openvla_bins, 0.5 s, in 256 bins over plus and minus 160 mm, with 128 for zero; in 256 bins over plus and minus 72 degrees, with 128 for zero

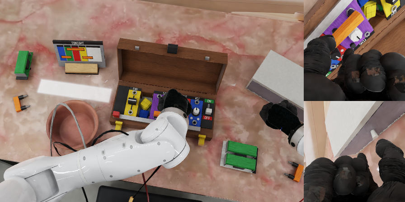R 405 27 949, 34 -12 93, 79 58 -21, 31, tips 10 -124 199, 6 -169 199, 8 -122 129, 21 -120 123, 31 -118 111. L 62 37 911, 1 38 92, 17 -91 37, 30, tips -8 122 189, -10 167 192, -1 122 126, 9 123 120, 18 125 100. Camera 957, 0 -38 -93

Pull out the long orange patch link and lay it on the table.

128 128 128 128 128 128 79 128 128 128 128 128 128 128 128 128 128 128 128 128 128 128 128 132 139 128 128 128 74 128 128 128 128 128 128 128 128 128 128 128 128 128 128 128
